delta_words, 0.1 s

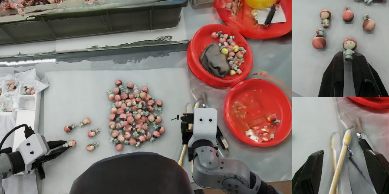R 131 636 138, 4 65 76, 100 0 -5, 49. L -212 655 70, 72 59 38, 47 -1 -88, 10. Camera 675, 0 95 30, 100 0 0

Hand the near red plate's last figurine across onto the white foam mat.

R left 5 near 3 ccw 1 open 1 L left 2 down 1 near 1 tipaway 0 close 10
